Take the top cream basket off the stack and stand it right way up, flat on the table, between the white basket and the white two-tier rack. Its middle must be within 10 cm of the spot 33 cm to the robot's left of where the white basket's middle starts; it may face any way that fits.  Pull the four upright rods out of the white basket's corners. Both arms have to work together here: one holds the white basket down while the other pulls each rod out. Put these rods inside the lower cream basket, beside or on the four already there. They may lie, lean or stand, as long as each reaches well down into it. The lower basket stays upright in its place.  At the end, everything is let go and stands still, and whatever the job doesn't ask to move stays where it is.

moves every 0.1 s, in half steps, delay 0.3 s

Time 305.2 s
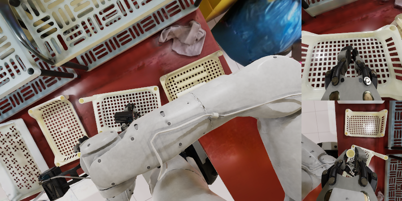C595 R446620198447580473457501590020e550571249 L479676231492554584600499509000e454621107

R560482517519502469490 L496518491
R565500516517502468490 L496518491
R567510512515500472490e499440495 L496518491
R568516511514500473490e503438495 L496518491
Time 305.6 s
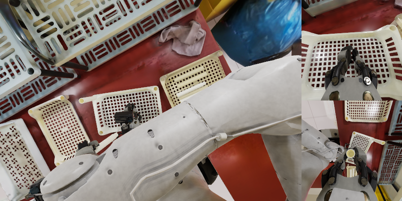C595 R456612201468594484458501591020e545559247 L479676231492554584600499509000e454621107

R569516521516502473490 L496518491
R569518521515502472490 L496518491
R567520517513500475490 L496518491
R565522520512500477490e509454493 L496518491
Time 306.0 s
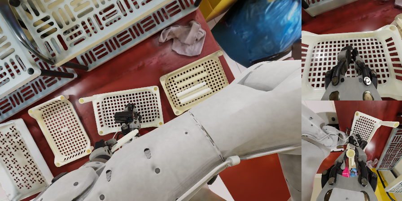C595 R471614204489599494458500591020e545549246 L479676231492554584600499509000e454621107

R565524528511502478490e511454493 L496518491
R560526536510502483490 L496518491
R560528536509500485490 L496518491
R558530540508500486490 L496518491
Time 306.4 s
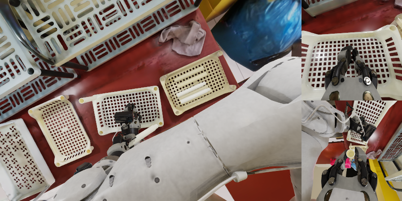C595 R485618207507600503459501591020e546543245 L479676231492554584600499509000e454621107

R554532542504500489490e522472502 L496518491
R549536543502502492490e525466501 L496518491
R546534551506502494490 L496518491
R545536550 L496518491
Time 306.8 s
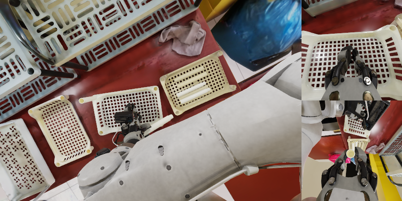C595 R496624215517598508459500591020e550541247 L479676231492554584600499509000e454621107

R544538547 L496518491
R545538546e525478501 L496518491
R545538546499502497490e519470495 L496518491
R544534555505502496490 L496518491
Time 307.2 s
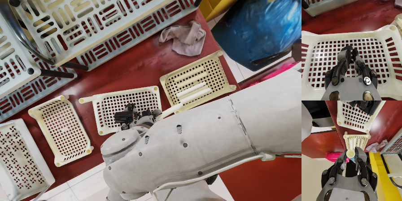C595 R505631225520597510459499591020e556537248 L479676231492554584600499509000e454621107

R543536552 L496518491
R544538547 L496518491
R544540547499502497490e520502505 L496518491
R543540545e516502505 L496518491
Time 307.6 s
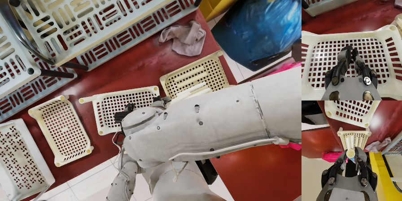C595 R514639234521597511459499591020e561535249 L479676231492554584600499509000e454621107

R543536552502502497490 L496518491
R543540549502502497490 L496518491
R540544545502502497490 L496518491
R538550534501502494490 L496518491
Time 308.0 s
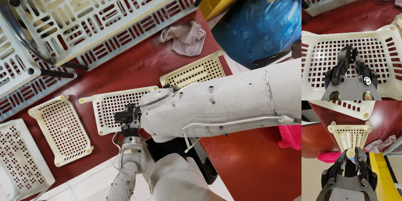C595 R522647243522597511458500591020e566536251 L479676231492554584600499509000e454621107

R533548527501502494490 L496518491
R523536516 L496518491
R515532509502502497490 L496518491
R512532507503502495490 L496518491
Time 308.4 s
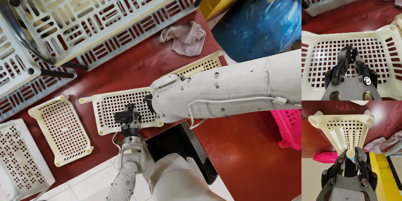C595 R530656252525596512459500591020e568540253 L479676231492554584600499509000e454621107

R509530505 L496518491
R506524506e500524504 L496518491
R507518504501500498490e504522505 L496518491
R505516503 L496518491
